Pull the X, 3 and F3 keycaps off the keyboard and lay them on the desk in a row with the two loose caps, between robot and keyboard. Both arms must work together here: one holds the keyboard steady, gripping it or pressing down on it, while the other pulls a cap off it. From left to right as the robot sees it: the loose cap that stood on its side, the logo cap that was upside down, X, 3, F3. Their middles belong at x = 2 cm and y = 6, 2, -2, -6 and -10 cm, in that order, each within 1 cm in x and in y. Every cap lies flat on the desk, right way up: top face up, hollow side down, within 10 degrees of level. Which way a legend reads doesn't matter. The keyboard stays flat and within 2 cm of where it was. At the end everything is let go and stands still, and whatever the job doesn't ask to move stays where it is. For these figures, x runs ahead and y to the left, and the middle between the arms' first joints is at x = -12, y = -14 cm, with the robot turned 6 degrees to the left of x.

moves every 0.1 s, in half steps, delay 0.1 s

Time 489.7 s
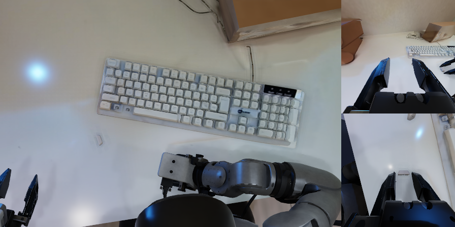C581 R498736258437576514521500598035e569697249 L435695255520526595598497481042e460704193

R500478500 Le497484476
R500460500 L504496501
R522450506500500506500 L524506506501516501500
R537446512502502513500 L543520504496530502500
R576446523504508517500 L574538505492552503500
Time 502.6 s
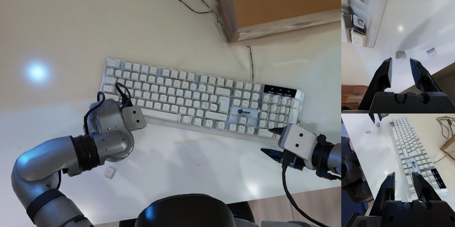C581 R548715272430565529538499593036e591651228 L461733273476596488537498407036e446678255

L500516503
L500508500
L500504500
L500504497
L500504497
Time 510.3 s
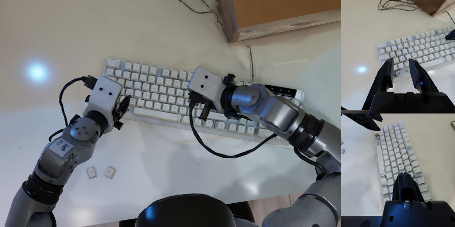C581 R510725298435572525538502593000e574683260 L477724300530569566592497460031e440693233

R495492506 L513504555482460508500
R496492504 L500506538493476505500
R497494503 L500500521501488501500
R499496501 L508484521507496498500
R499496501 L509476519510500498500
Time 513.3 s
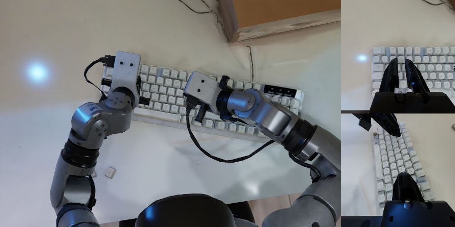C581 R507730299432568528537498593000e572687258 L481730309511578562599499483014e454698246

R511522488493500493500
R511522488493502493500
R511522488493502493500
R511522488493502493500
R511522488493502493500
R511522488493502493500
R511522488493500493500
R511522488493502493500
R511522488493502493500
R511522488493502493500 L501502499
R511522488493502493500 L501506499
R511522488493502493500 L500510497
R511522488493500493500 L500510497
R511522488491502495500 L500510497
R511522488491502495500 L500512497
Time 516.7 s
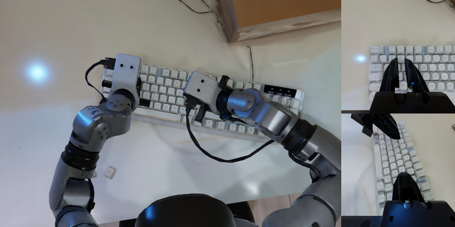C581 R507730299432568528537498593000e572687258 L481732309512577563598498483013e454699245

R511522488493502493500 L500504497
R511522488493502493500 L500504497
R511522488493502493500 L501498501
R511522488491502495500 L502492507
R511522488493502493500 L505486513
R511522488493502493500 L504480517
R511522488493500493500 L502472521
R511522488493502493500 L504464522506498497490
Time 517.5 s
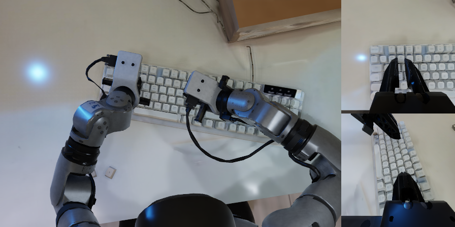C581 R507730299432568528537498593000e572687258 L481732309512580559598500481013e455698247

R511522488493502493500 L502460521508496497490
R511522488493502493500 L502454521510496495490
R511522488493502493500 L502456521511498494490
R511522488491502495500 L504462520513498495490
R511522488493502493500 L509478511507502495490
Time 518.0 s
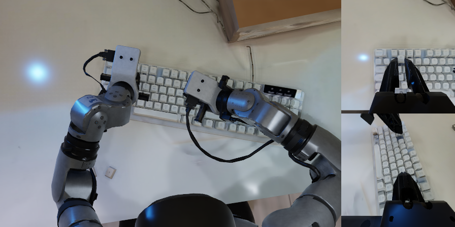C581 R507730299432568528537498593000e572687258 L480728311510580559599500483013e455696249

R511522488493502493500 L509480511507500495490
R511522488493500493500 L508482510507500495490
R511522488491500495500 L508480510507500495490
R511522488493502493500 L508482510506500497490
R511522488494502495500 L503488506
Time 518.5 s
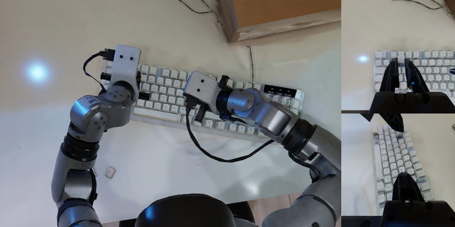C581 R507730299432568528537498593000e572687258 L481727312511578561598499483013e455696249

R511522488494502495500 L503494503
R511522488493502493500
R511522488493502493500
R511522488493502493500
R511522488493502493500
R511522488493502493500 L502488480500516500490
R511522488493502493500 L504476460500530500490
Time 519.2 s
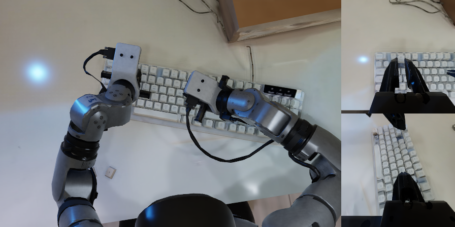C581 R507730299432568528537498593000e572687258 L481725312512578562598499482013e454695249

R511522488493502493500 L509472427499550499490
R512522487493502493500 L517478404499564499490
R511522488493502493500 L517486392499574499490e411450443
R511522488493500493500 L524496387499580499490e416440437
R511522488493500493500 L527502390499578499490
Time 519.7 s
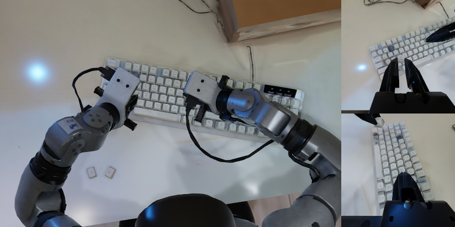C581 R507730299432568528537498593000e572687258 L482719294537577552582499443013e441689241

R511522488493502493500 L529502391500578497490
R512522490493502493500 L520506394501578499490
R512522490493502493500 L516510396504578498490
R512522487493502493500 L515532403504574498490
R511522488493502493500 L514554407504570498490
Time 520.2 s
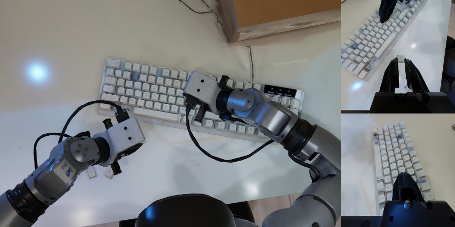C581 R507730299432568528537498593000e572687258 L486721270561576522537497407013e430677228

R511522488493502493500 L508560432503552500490
R511522488493502493500 L498560452502536504490
R511522488493502493500 L494540473502518504490
R512522490493502493500 L492524485499508504490
R511522488493502493500 L490512493
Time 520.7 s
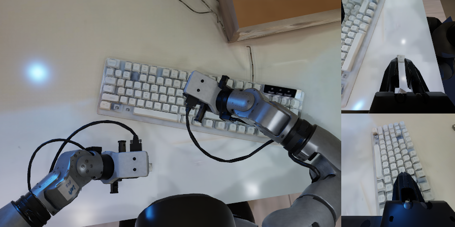C581 R507730299432568528537498593000e572687258 L489729258566575504506499400013e430679224

R511522488493502493500 L490512496
R511522488493502493500 L490510496
R512522487493500493500 L493510496
R512522490493502493500 L493514496
R511522488493502493500 L494520497
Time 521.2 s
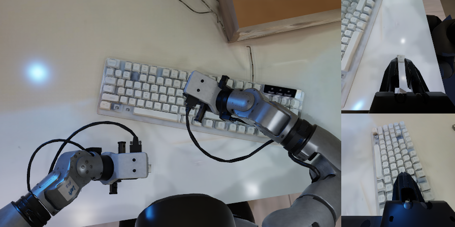C581 R507730299432568528537498593000e572687258 L488731258565576503506499400013e430679223

R512522490493502493500 L499520499
R511522488493500493500 L501520499
R512522487493502493500 L499516499
R512522490493502493500 L499514499
R512522490493502493500 L500508497
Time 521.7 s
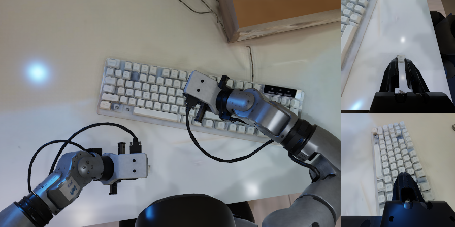C581 R507730299432568528537498593000e572687258 L487734257565576502506498400013e431681223

R512522487493502493500 L501504499
R511522488493502493500
R511522488493500493500
R514522488491500495500
R512522490491502495500
R511522488494502495500
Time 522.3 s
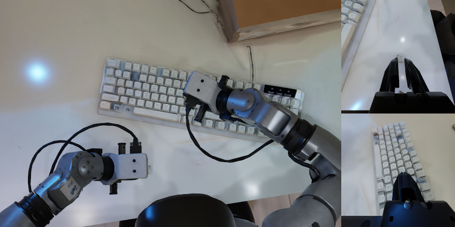C581 R507730299432568528537498593000e572687258 L487735257565576502505498400013e431681223

R512522490493502493500
R512522487493502493500
R514522488493502493500
R511522488493502493500
R512522487493502493500
R512522490493502493500
R512522490494502495500 L500498500500500500514
R511522488494502495500 L499496501500500500509
R511520488494500495500 L499480504500498500505
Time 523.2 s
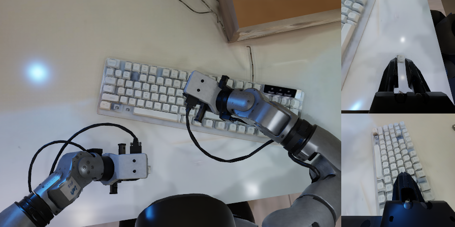C581 R507730299432567528537498593000e572687258 L488735257565576502506498400018e431681223

R511520488493500493500 L499464507
R512522490493502493500 L500454530501480499500
R512520490493502493500 L501452550500466497500
R512520490493502493500 L500462581499444499500
R511520488493500493500 L496470602499430499500
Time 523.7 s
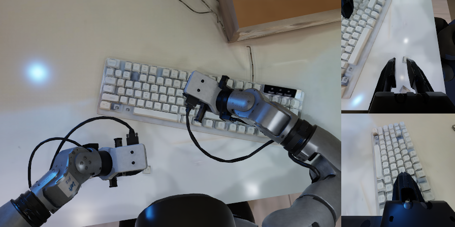C581 R507730299432567528537498593000e572687258 L487728263563577511519499402021e431680225

R511520488493500493500 L495484609497422500500
R512520490493502493500 L487492612496418502500
R512520490493502493500 L484496613494416503500e568574562
R512520490493502493500 L480496611494416503500e587572565
R512520490493502493500 L476496613496418504500
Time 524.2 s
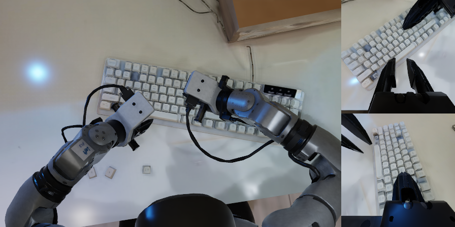C581 R507730299432567528537498593000e572687258 L489725286551575542566498425021e439691236

R512520490493502493500 L472496615495418506500
R512522490493500493500 L476496597496428504500
R512522490493500493500 L477496582496438504500
R512520490493502493500 L474506555499458507500
R511520488494502495500 L485512535500476506500e506490514
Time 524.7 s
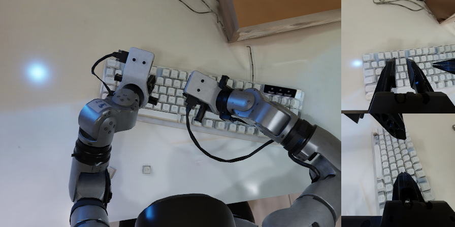C581 R507730299432567528537498593000e572687258 L488725310519578560597496474021e462699249

R511520488494502495500 L491506519503488503500e490492505
R512520490493502493500 L509496511
R512520490493502493500 L516488506
R511522488493502493500 L513488506
R511520488493500493500 L513488506504504501500
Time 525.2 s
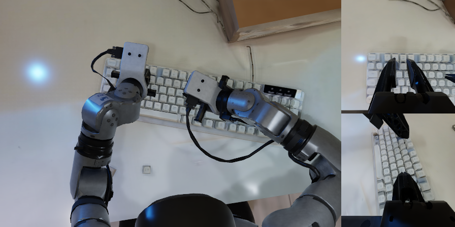C581 R507730299432567528537498593000e572687258 L485728313511579560599498485021e463699250

R511520488493500493500 L512488505504504501500
R512522490493502493500 L507490504
R512522490493502493500 L506492503
R511520488493502493500 L503494503
R511520488493500493500
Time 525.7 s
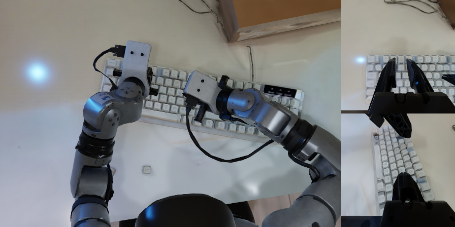C581 R507730299432567528537498593000e572687258 L486727314511578561599499483021e463698251

R511520488493500493500
R512520490493502493500
R512520490494502495500
R512520490494502495500
R511520488493502493500 L501506501500500500492
R511520488493500493500 L503514500500500500492
R512522490493500493500 L500516500
R512522490493502493500 L496518499
R511520488494502495500 L491514498
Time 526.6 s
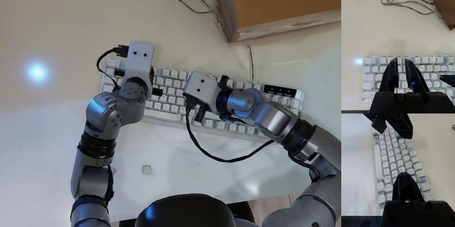C581 R507730299432567528537498593000e572687258 L488727314513577562598498482014e463699250

R511520488494502495500 L491512498
R511520488493500493500 L491510498
R512522490493500493500 L491508498
R512522490493502493500 L491508498
R511520488494502495500 L491508498
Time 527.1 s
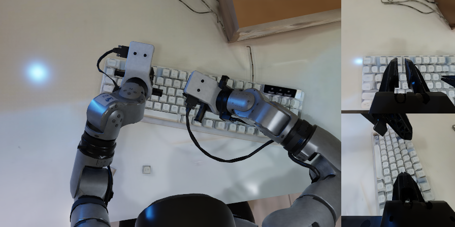C581 R507730299432567528537498593000e572687258 L488728314513577562598498482014e463699250

R511520488494502495500 L493506499
R511520488493500493500 L496504499
R512522490493500493500
R512522490493502493500
R511520488494502495500
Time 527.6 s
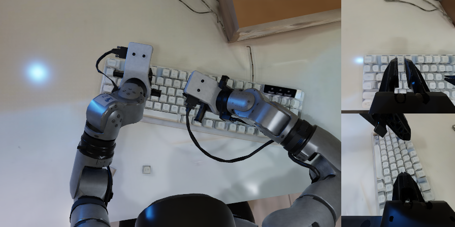C581 R507730299432567528537498593000e572687258 L487729314512578562599499483014e463699250

R511520488493502493500
R512520490493500493500
R512522490493500493500 L500504500
R512520490493502493500 L499508499
R511520488493502493500 L499510499
R511520488494502495500 L501510499
R512520490493502493500 L501512499
R512520490493502493500 L500514497
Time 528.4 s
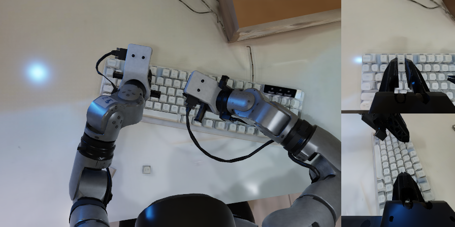C581 R507730299432567528537498593000e572687258 L487731313512578562599499483014e462699249

R512522490493500493500 L500510497
R512520490493500493500 L500508497
R512520490493502493500 L498506496
R511520488494502495500 L498506496
R512520490493502493500 L498506496
R512520490493502493500 L498506496
R511520488493502493500 L498506496
R511520488493502493500 L498506496
R512520490493500493500 L500506497
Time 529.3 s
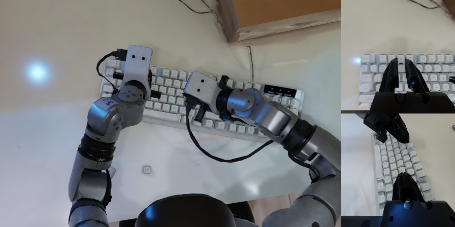C581 R507730299432567528537498593000e572687258 L487731313512577563599498483014e462700249

R512522490493500493500 L500506497
R512520490493502493500 L498506496
R511520488494502495500 L498506496
R511520488494502495500 L498506496
R512520490493500493500 L500506497497500500492
R512520490493500493500 L500504497497500500492
R512522490493502493500 L498504496497500500494
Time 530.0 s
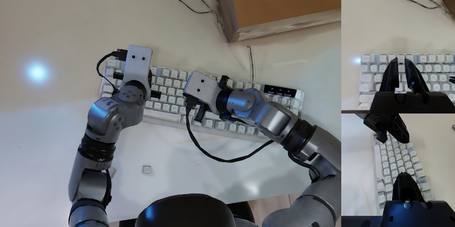C581 R507730299432567528537498593000e572687258 L487731313512577563599499483013e462700249

R511520488494502495500 L500504497497500500494
R511520488494502495500 L500504497497502500494
R511520488493500493500 L500504497
R512520490493500493500 L500504497
R512520490493500493500 L500504497
